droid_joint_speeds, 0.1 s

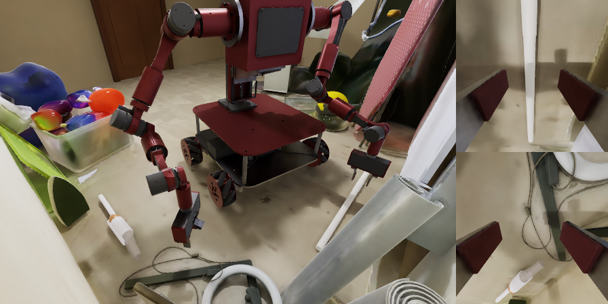R joints 113 -52 -104 -70 40 89 -52, 396 -557 161, 0 0 -100, 77 -64 0, 72. L joints -111 -121 68 -65 36 77 -103, 504 304 131, 1 0 -100, 95 30 1, 61. Torso joints 128. Base. Camera 897 -687 873, -72 41 -56, 50 87 0

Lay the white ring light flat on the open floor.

[0.56, -0.37, -0.32, 0.41, -0.24, 0.11, -0.24, 0.27, 0.00, -0.07, 0.00, -0.18, 0.04, 0.14, 0.08, 0.35, 0.000, 0.000, 0.000, 0.00]
